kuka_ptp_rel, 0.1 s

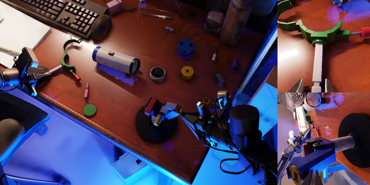R joints 21 75 39 8 -26 75, 334 -96 144, 58 70 -43, -26 -33 -90, 3. L joints 21 144 112 -35 59 65, 550 353 13, 47 -73 -50, -84 -54 0, 27. Camera 2 -4 879, 48 4 -88, 2 -100 -3

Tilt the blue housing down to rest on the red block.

R: PTP_REL {A1 0.60, A2 0.23, A3 1.02, A4 -0.62, A5 0.55, A6 0.30}
R: GRIP(2.9)
L: PTP_REL {A1 0.00, A2 0.07, A3 0.02, A4 -0.28, A5 -0.09, A6 0.10}
L: GRIP(27.6)
